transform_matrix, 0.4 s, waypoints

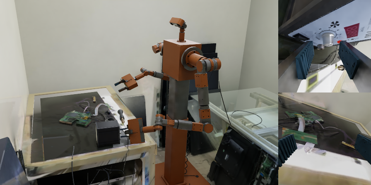R 388 -394 164, 93 1 -36, 12 -95 29, 88. L 532 223 57, 59 -72 -38, -4 -50 87, 39. Camera 945 1677 896, -32 -88 -34, -94 34 0
right matrix: 0.342 0.122 0.932 0.388 0.317 -0.949 0.008 -0.394 0.885 0.292 -0.363 0.164; gripper: 0.088
left matrix: 0.810 -0.041 0.585 0.532 0.492 -0.496 -0.715 0.223 0.320 0.867 -0.382 0.057; gripper: 0.039

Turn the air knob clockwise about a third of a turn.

right matrix: 0.341 0.122 0.932 0.389 0.317 -0.948 0.008 -0.394 0.885 0.292 -0.363 0.165
left matrix: 0.807 -0.050 0.589 0.538 0.492 -0.496 -0.716 0.222 0.328 0.867 -0.375 0.058; gripper: 0.012
